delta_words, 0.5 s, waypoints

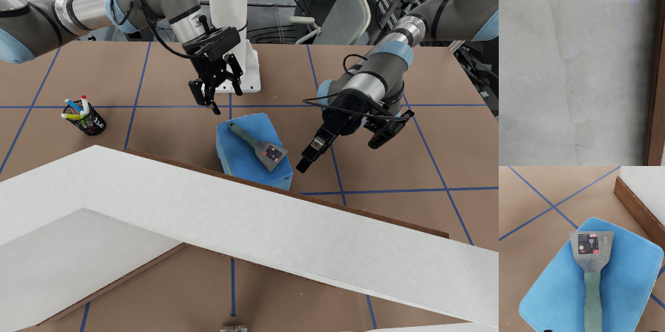R -32 452 392, 41 85 -34, -63 -1 -77, 88. L 120 361 169, -65 21 -73, -14 -98 -16, 87. Camera 703, 5 91 42, 100 -5 0

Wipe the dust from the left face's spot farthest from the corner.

R right 0 L left 4 away 6 open 1
